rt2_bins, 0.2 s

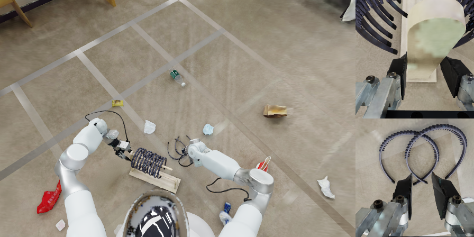R 540 -95 115, 32 17 -93, -34 94 5, 23. L 456 232 164, -33 -56 -76, -93 34 16, 38. Camera 57 -30 1510, 45 0 -89, 3 -100 2

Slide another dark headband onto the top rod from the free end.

0 130 125 124 122 132 117 193 128 128 128 128 128 128 255
